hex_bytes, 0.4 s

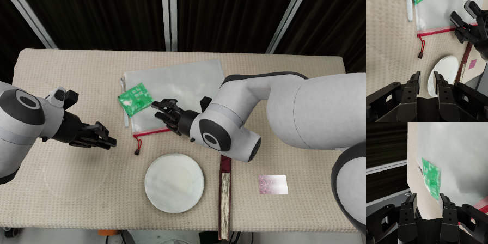R -63 796 333, -77 41 49, 20 89 -42, 37. L -199 747 213, 65 75 -11, 76 -64 12, 22. Camera 860, 2 94 35, 100 -2 0

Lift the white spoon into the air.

8027FC7FF800800800912A2981177F94C787790BDC
